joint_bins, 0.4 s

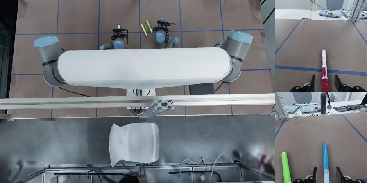R joints 30 -56 77 -61 65 78, 625 -207 36, 69 -13 -71, -19 -98 0, 48. L joints -25 -120 -84 -120 -63 -76, 565 186 38, 70 5 -71, 8 -100 0, 48. Camera -269 26 1637, 18 0 -98, -3 -100 -1

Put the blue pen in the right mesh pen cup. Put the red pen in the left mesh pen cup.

130 132 117 135 129 127 103 126 124 138 122 126 129 105
